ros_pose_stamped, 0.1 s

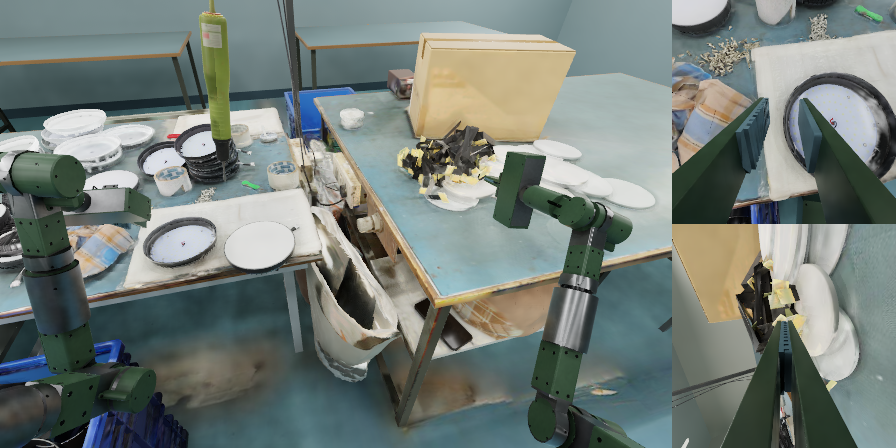R 824 -383 99, 94 4 -35, -35 4 -94, 0. L 651 427 95, 62 3 -79, 9 -100 3, 26. Base. Head 0 40. Camera 135 1 522, 77 0 -64, 1 -100 0
right_pose: {position: {x: 0.8242, y: -0.3830, z: 0.0991}, orientation: {x: -0.578, y: 0.584, z: -0.382, w: 0.423}}
right_gripper: {position: 0.0000}
left_pose: {position: {x: 0.6515, y: 0.4269, z: 0.0948}, orientation: {x: -0.944, y: -0.047, z: -0.328, w: 0.001}}
left_gripper: {position: 0.0258}
base: {forward: 0.0000, left: 0.0000, turn_left: 0.000}
head: {pan: 0.000, tilt: 0.700}

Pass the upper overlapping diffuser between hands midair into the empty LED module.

right_pose: {position: {x: 0.7998, y: -0.5008, z: 0.0854}, orientation: {x: -0.525, y: 0.633, z: -0.430, w: 0.372}}
left_gripper: {position: 0.0263}
base: {forward: 0.0000, left: 0.0000, turn_left: -0.002}
